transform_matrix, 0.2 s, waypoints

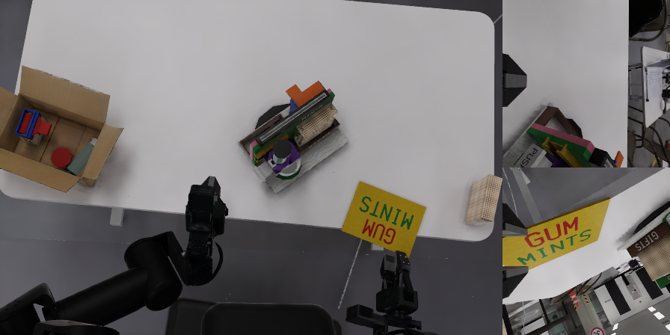R 280 -295 32, 97 6 -24, 25 -44 86, 32. L 376 139 128, 82 4 -57, 5 -100 0, 0. Camera 130 17 1420, 22 3 -97, 14 -99 0
right matrix: 0.052 0.248 0.967 0.280 0.895 -0.441 0.065 -0.295 0.443 0.863 -0.245 0.032; gripper: 0.032
left matrix: 0.574 0.049 0.817 0.376 0.028 -0.999 0.040 0.139 0.818 0.000 -0.575 0.128; gripper: 0.000

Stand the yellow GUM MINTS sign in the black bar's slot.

right matrix: 0.007 0.238 0.971 0.275 0.932 -0.353 0.080 -0.296 0.362 0.905 -0.225 0.024; gripper: 0.030
left matrix: 0.575 0.049 0.817 0.376 0.029 -0.999 0.039 0.140 0.818 0.002 -0.575 0.128
